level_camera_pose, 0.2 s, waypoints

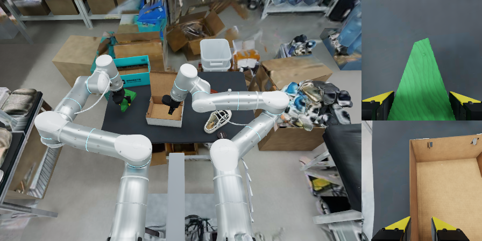R -99 1107 760, -32 95 1, 17 5 98, 26. L -454 1159 884, 3 100 0, -99 3 10, 69. Camera 1266, -2 85 53, 100 2 0
R475777440468595501517505598026 L386790471503600500401503510069

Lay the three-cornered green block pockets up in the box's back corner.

R475776441462592501519507598026 L387782471504600500401504510028
